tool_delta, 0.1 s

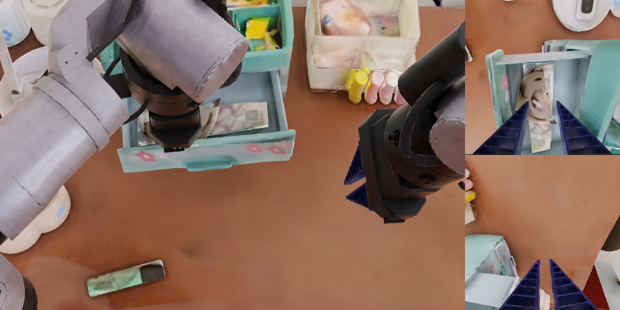R 146 714 302, -19 97 15, 10 17 -98, 17. L -70 689 390, -11 96 24, -11 -25 96, 41. Camera 859, 0 90 44, 100 0 0

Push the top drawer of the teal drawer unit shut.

R500500500500500500499 L500500500500500500509
